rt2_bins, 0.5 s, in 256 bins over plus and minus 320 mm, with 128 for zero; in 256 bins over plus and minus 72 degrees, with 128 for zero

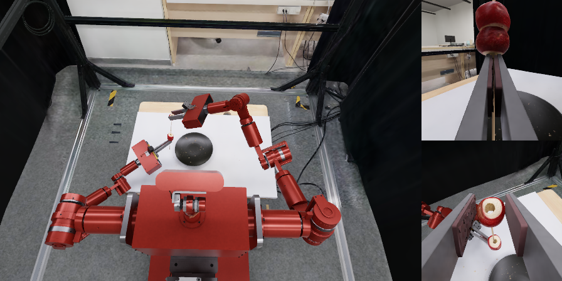R 474 119 341, 15 85 -50, 94 -28 -19, 27. L 448 159 147, 57 -80 17, -82 -58 1, 1. Camera -157 -42 1257, 49 -1 -87, 2 -100 2

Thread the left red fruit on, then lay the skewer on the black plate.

0 126 131 112 128 127 128 187 128 128 128 128 128 128 255
